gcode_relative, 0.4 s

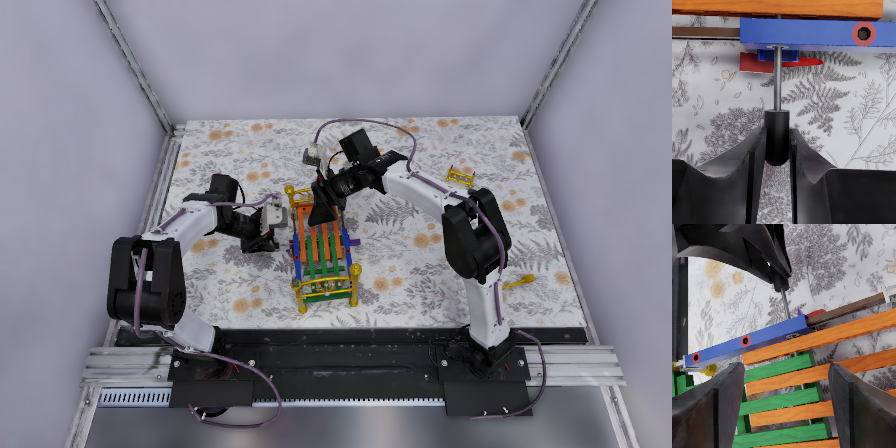R 324 82 144, -15 87 -48, 89 -9 -44, 53. L 281 190 66, 9 -70 -71, -99 -13 1, 15. Camera -180 10 949, 51 2 -86, 0 -100 -2

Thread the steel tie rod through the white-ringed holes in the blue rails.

T1 G91 G1 X0.0 Y0.0 Z0.0 A0.0 B0.0 C0.0 S53.2
T2 G91 G1 X1.4 Y-10.4 Z-0.7 A0.6 B0.1 C0.0 S0.0
